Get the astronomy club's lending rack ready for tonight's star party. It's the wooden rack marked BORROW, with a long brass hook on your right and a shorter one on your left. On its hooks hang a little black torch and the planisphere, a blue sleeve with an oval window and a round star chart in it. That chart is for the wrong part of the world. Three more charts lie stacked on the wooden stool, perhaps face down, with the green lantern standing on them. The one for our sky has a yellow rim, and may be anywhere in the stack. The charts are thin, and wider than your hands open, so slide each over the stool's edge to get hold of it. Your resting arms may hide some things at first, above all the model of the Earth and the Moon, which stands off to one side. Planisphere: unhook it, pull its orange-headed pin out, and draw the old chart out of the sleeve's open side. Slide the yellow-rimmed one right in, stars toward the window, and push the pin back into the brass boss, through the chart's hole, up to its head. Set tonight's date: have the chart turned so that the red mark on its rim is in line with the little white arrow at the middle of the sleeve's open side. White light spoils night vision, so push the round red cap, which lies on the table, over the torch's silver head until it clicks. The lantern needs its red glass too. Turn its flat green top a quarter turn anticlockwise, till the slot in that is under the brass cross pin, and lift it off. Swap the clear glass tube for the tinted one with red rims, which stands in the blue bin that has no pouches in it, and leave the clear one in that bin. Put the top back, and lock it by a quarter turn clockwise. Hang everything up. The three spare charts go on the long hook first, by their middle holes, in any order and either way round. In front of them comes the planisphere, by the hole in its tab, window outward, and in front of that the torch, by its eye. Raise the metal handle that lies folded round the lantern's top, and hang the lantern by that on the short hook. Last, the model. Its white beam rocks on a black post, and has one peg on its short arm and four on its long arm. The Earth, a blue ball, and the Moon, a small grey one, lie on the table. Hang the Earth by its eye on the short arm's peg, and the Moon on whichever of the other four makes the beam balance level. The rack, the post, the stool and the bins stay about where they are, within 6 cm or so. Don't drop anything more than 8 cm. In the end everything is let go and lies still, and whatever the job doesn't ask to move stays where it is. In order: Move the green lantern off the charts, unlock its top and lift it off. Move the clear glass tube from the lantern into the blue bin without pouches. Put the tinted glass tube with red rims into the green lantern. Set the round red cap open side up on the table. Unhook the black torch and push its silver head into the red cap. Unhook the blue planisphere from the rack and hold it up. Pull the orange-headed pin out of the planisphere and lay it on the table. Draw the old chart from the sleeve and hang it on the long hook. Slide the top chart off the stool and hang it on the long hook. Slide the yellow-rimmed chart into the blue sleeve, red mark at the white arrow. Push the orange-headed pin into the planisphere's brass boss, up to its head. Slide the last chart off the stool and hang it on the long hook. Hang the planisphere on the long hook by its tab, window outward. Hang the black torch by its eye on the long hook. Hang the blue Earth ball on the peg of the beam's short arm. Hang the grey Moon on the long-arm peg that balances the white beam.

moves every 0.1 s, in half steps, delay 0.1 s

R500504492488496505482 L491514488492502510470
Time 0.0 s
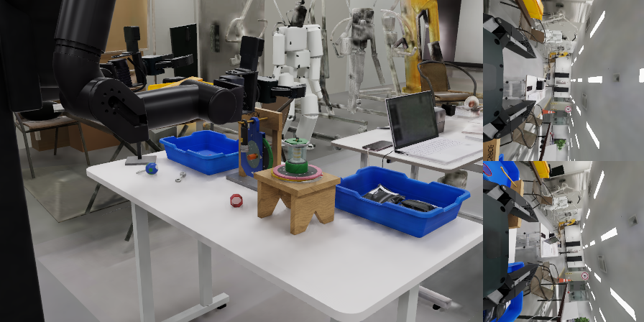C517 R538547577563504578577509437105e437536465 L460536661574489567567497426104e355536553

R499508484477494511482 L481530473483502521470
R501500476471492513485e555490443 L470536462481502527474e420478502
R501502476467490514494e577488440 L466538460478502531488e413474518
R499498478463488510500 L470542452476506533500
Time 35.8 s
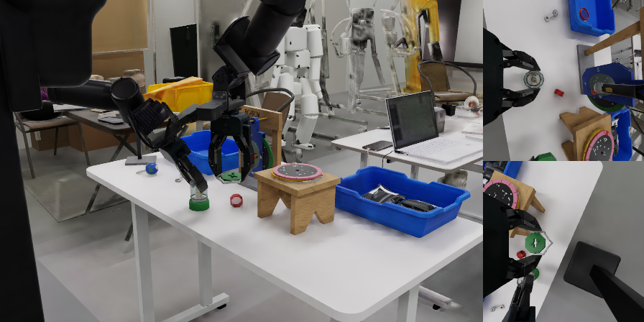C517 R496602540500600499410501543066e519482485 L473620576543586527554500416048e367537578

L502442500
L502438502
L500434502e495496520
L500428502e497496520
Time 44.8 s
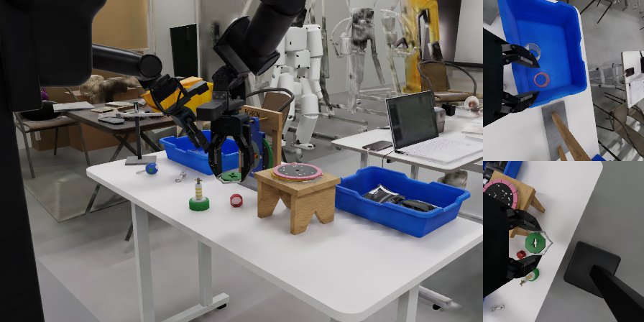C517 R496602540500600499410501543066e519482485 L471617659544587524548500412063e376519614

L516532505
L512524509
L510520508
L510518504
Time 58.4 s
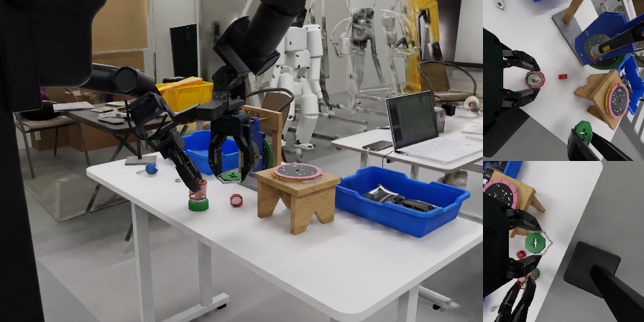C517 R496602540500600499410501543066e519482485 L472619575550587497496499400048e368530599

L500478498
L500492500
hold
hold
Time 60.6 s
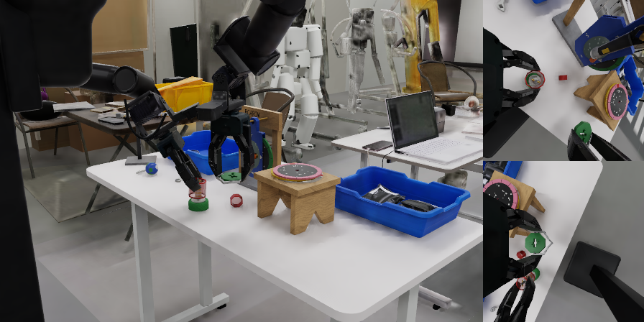C517 R496602540500600499410501543066e519482485 L472620576550587498496500400048e367530599

L502512494
L502512492
L498514494
L498508496
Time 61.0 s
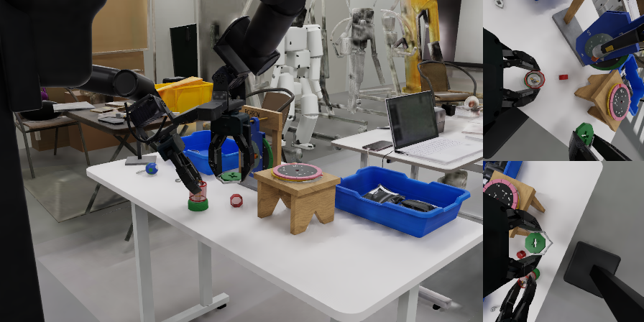C517 R496602540500600499410501543066e519482485 L472622576550586497496499400048e368530598

L498506496
L498506496
L498506496
L496506496
L496506496
L496506496
L496506496
L496506496500502502528
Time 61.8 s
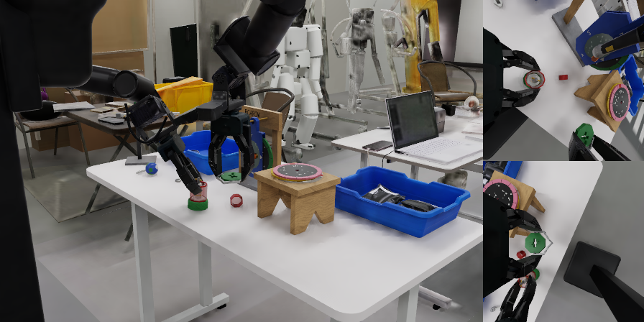C517 R496602540500600499410501543066e519482485 L473622576551586498496499400048e368530598

L496506496500502502528
L498504496500502500525
L504498496500500500511
hold
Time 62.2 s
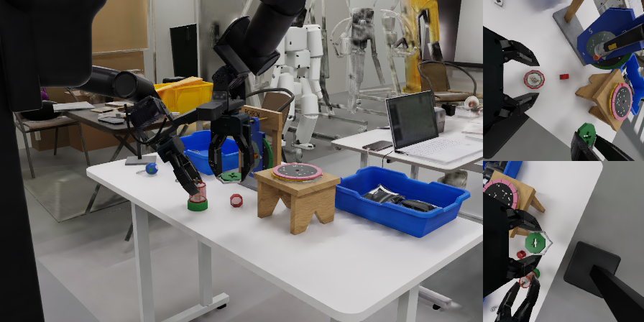C517 R496602540500600499410501543066e519482485 L472623575550587497496499400073e368530598

hold
hold
hold
L498472502
L496446502
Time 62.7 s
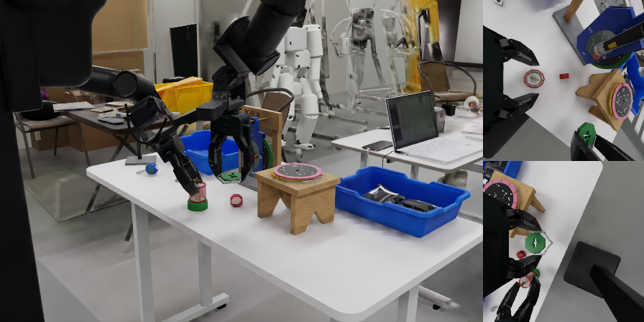C517 R496602540500600499410501543066e519482486 L472622575549587497496499400075e368530598

R489504523 L496428502
R476506545 L492426502
R476504541 L494448502
R472506545 L487466513500498498500
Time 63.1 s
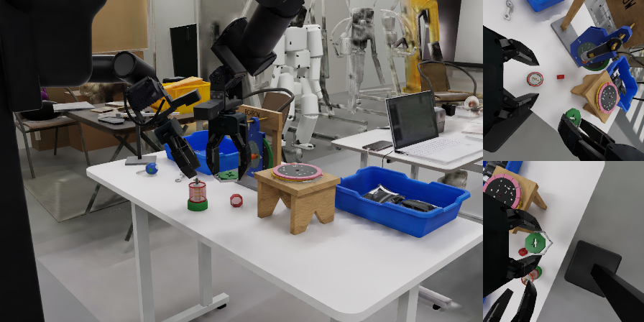C517 R494603544500600499410501543066e518484490 L471609575550587497496499400075e365529601

R467508554 L475476523
R461508564 L471476527500496498500
R461508564 L464480536500494498471
R461510566 L454486544500492498471
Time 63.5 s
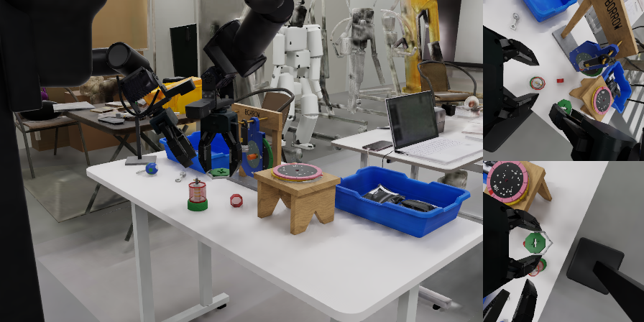C517 R488604555500600499410501543066e515487500 L467603580551586498498499400072e360526604

R461508564500498500490 L454488548502492498477
R461508562 L452488544500492498491
R461508564 L450486548500492498500
R461508562e460528548 L449488550500492498500
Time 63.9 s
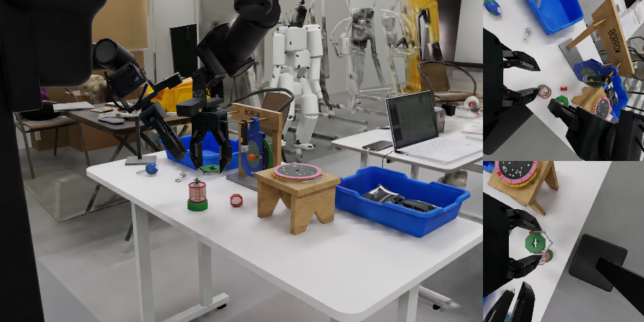C517 R481606567501600499410501543066e509490511 L459600589553585502504500400047e349521607

R465508552e464526538 L452490546500494498500e444468507
R468508540500498500490 L452496542500494498500e450470503
R474504531 L458498536500494500500
R481502527 L465500528500496500500
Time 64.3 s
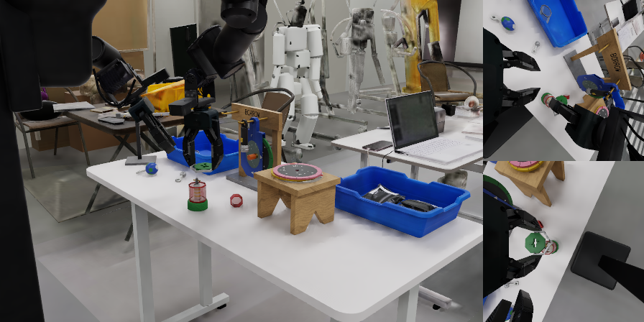C517 R475607577501600499409502542066e502494519 L450598599555584505509500400046e339514610

R489502515 L481498515
R494502506e494514498 L481502511
R494500502e498514492 L483500511500498500500
R494502500 L481502515
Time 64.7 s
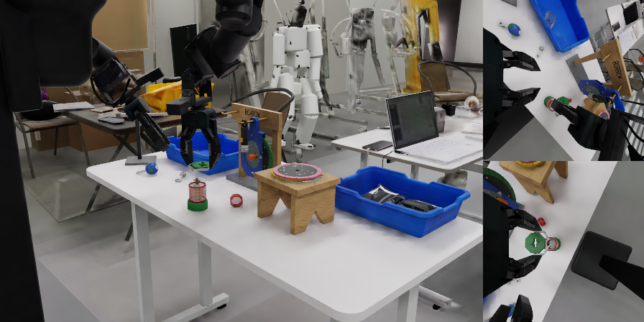C517 R474607579502600499409502541066e500495521 L446598603555583505510500401046e335511611

L483502511
L484502509
L486502509500498500500
L486502509
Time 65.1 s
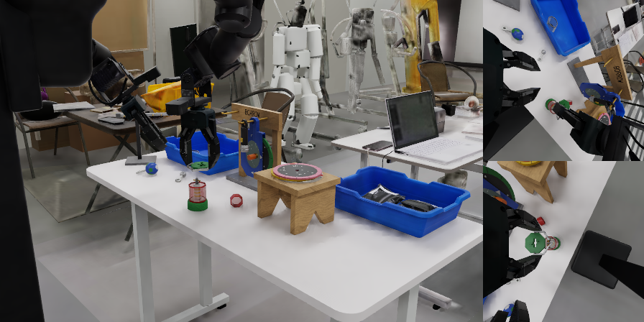C517 R473607579501600499409502542066e500496521 L444598605555583506511500401046e333508612

L486502507
Re500510492 L490502503
Re500510492 L494502500
L496502498
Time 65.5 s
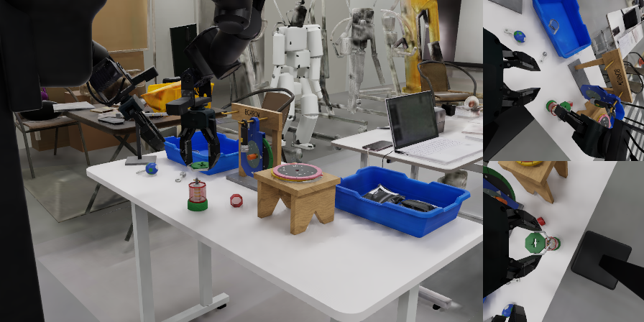C517 R473607579501600499409502541066e499496521 L443598607555583507512500401046e332507612

L496502498
hold
hold
hold
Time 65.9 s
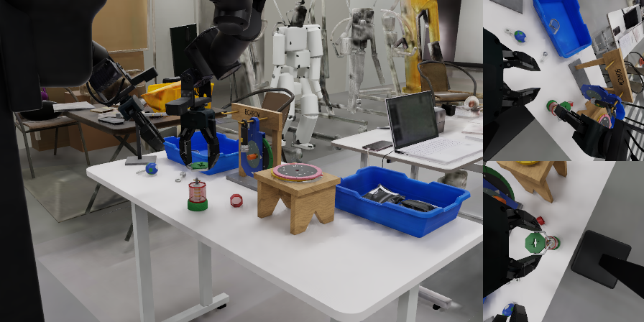C517 R473608579501600499409501542066e499497520 L442598607555583507512500401046e332507612

hold
hold
R495504488500512500490
R489508479500520502490
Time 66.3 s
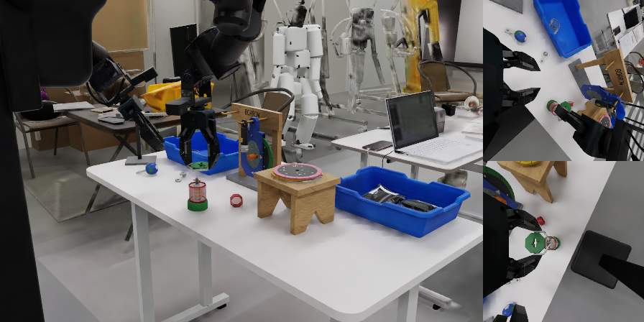C517 R474607579502600499410502543066e500497520 L442598607555583507512500401046e332506612

R487508481500514504490
R489506485500514502490
R489504487500516500490
R485506483500514502490
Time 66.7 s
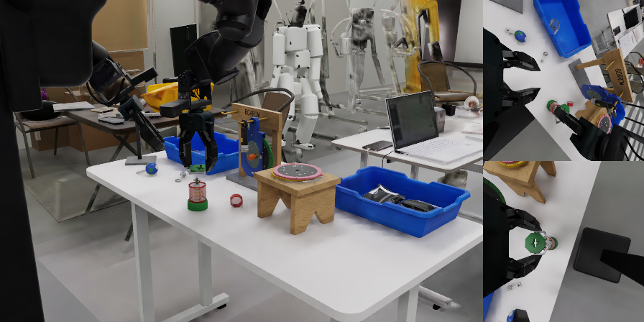C517 R472609576501600499415502553066e501500515 L442598607555583507512500401046e332506612

R489504489500508502490
R494508494
R496512498500502500490
R496516498500504500490e490518494
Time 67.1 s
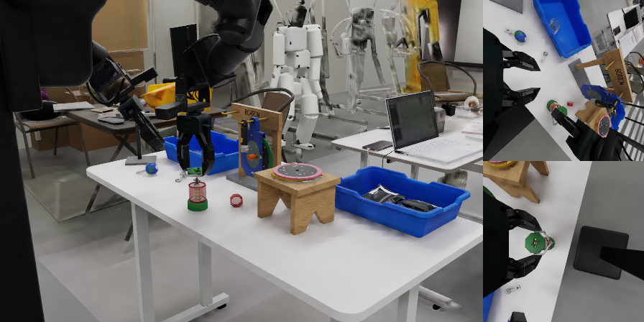C517 R471610574501600499418501558066e502502512 L442598607555583507512500401046e332506612

R494512498e490518496
R492506498
hold
hold
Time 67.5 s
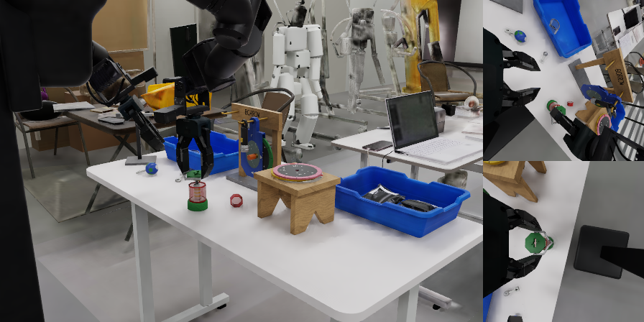C517 R470612574500600499419501559066e500504512 L442598607555583507512500401046e332506612

hold
R500504502
R500508502
R498510502
R496510500
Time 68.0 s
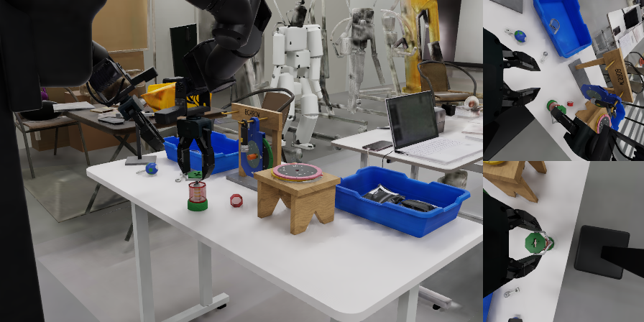C517 R471613574501600499419501559066e500504512 L442598607555583507512500401046e332506612

R496512498
R496512498
R496512498
R496512498
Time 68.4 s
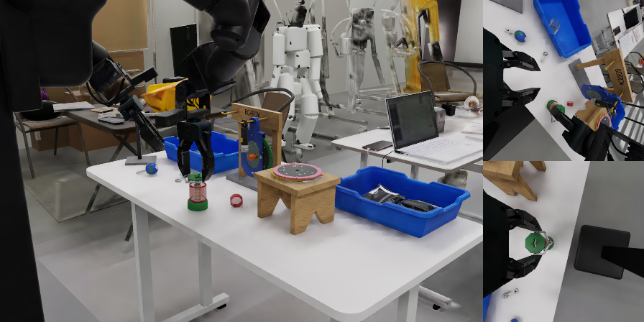C517 R471615574500600499419501559066e499505512 L442598607555583507512500401046e332506612

R498512498
R498512498
R496512498
R496512498
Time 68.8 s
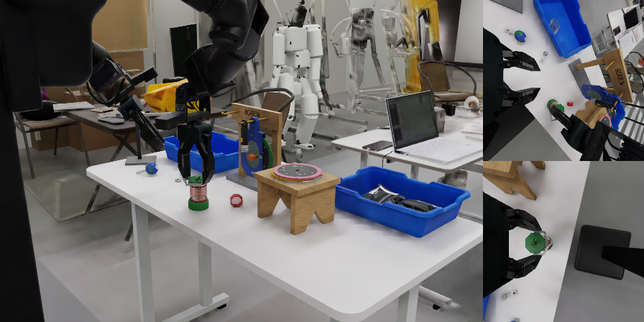C517 R471617574501600499419501559066e498506513 L442598607555583507512500401046e332506612

R496512498
R496512498e490514498
R496508498e492512496
R500500500
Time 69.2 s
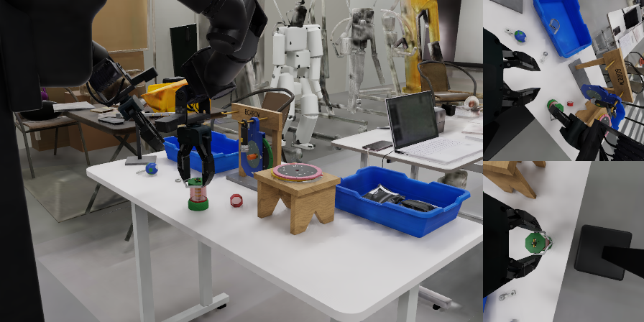C517 R471618574501600499419501558066e497507513 L442598607555583507512500401046e332506612

hold
R500498500
hold
R500502500500506500490
R498506500500512500490
R496506500500524500490
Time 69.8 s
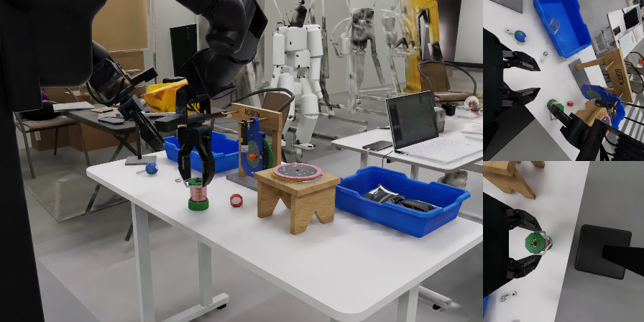C517 R471618575501600499421501561066e497508512 L442598607555583507512500401046e332506612

R496504498500534500490
R496504496500538500490
R496504494500538502490
R494504494500538502490
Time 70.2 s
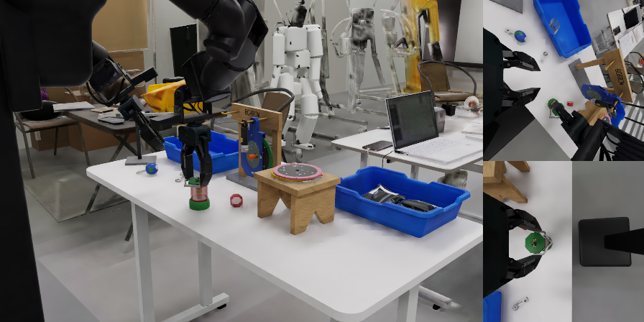C517 R471618575501600499437501578066e497511508 L442598607555583507512500401046e332506612

R494504494500538502490
R492504496498538502490
R492504496498538502490
R490504496500538502490
